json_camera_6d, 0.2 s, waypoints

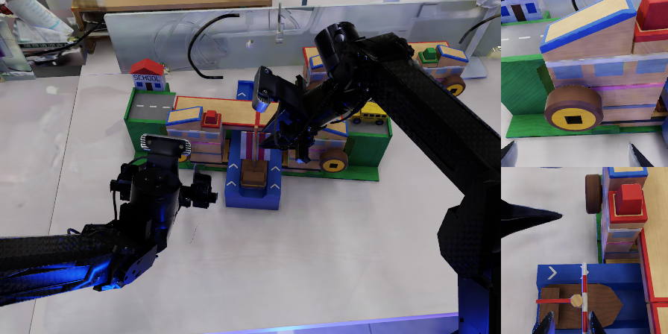R 26 -49 709, -72 38 58, 6 -79 61, 19. L -136 1 745, 2 -53 85, 99 13 6, 73. Camera 710, 1 -56 -83
{"right": {"position": [0.026, -0.049, 0.709], "rotation": [-0.692, -0.473, -0.546, 0.064, -0.792, 0.607], "gripper": 0.019}, "left": {"position": [-0.136, 0.001, 0.745], "rotation": [0.142, -0.840, -0.523, 0.990, 0.133, 0.056], "gripper": 0.073}}

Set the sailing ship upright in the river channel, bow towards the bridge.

{"right": {"position": [0.026, -0.050, 0.709], "rotation": [-0.692, -0.475, -0.543, 0.064, -0.791, 0.609], "gripper": 0.020}, "left": {"position": [-0.136, 0.001, 0.745], "rotation": [0.142, -0.840, -0.524, 0.990, 0.132, 0.055], "gripper": 0.075}}
